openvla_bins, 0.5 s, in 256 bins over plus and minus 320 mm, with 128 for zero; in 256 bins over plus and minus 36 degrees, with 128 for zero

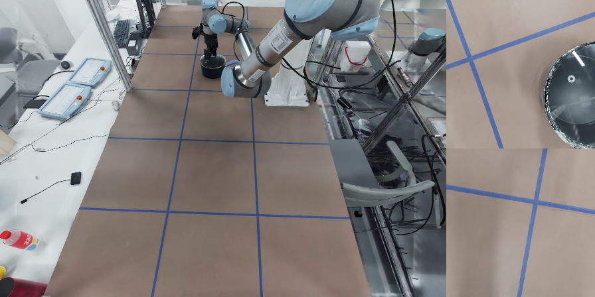R -72 -1119 1785, 8 50 86, -14 -85 51, 88. L -68 -533 1384, 1 59 81, 35 -76 55, 88. Camera 1000, 0 -57 -82

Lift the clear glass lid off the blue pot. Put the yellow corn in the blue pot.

128 128 128 128 128 128 255 133 113 139 129 128 131 255
